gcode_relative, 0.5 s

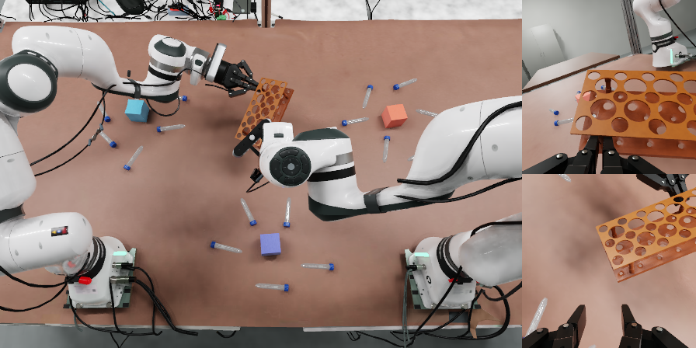R 254 6 228, 44 10 -89, 67 -70 25, 42. L 531 35 180, -29 -93 -24, -89 35 -29, 8. Camera -91 18 1045, 35 1 -94, 0 -100 -1

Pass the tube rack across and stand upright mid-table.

T1 G91 G1 X-41.6 Y-8.9 Z-40.9 A2.8 B2.0 C-12.0 S42.2
T2 G91 G1 X-21.8 Y9.1 Z-43.2 A6.7 B2.5 C5.6 S0.1
